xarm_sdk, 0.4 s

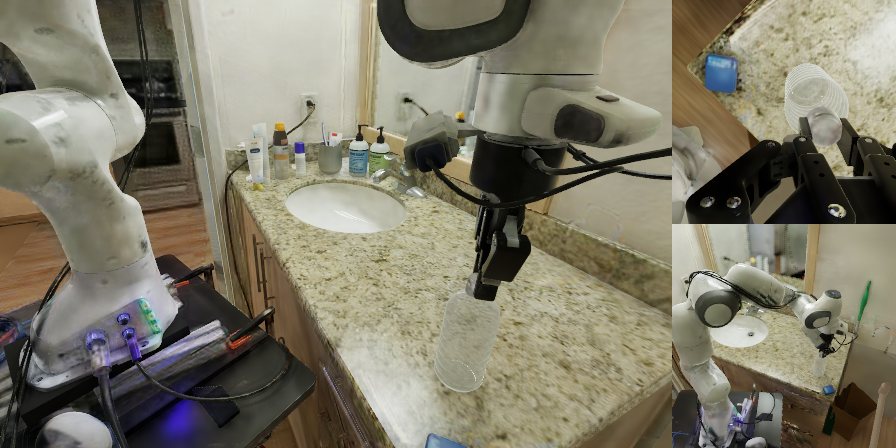R 246 -487 157, 0 0 -100, 89 45 0, 27. Camera -97 -567 382, 67 60 -45, 67 -74 1
arm.set_servo_cartesian([246.1, -486.5, 157.2, -179.9, 0.3, 116.8])
arm.set_gripper_position(264)

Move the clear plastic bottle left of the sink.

arm.set_servo_cartesian([245.2, -484.1, 195.0, -179.8, -0.3, 117.0])
arm.set_gripper_position(4)
